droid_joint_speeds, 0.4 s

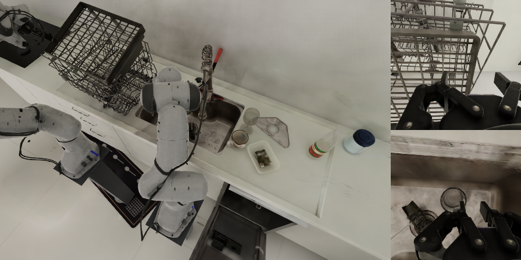R joints 26 44 11 -107 5 138 26, 431 63 181, -29 3 -96, -5 100 5, 36. L joints 3 -37 42 -136 6 130 41, 352 653 638, 49 2 -87, 0 100 2, 89. Camera -160 -481 1370, 45 24 -86, 47 -88 0

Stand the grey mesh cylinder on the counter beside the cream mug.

[-0.01, 0.34, 0.00, 0.21, -0.01, 0.09, 0.00, 0.61, 0.00, 0.00, 0.00, 0.00, 0.00, 0.00, 0.00, 0.00]
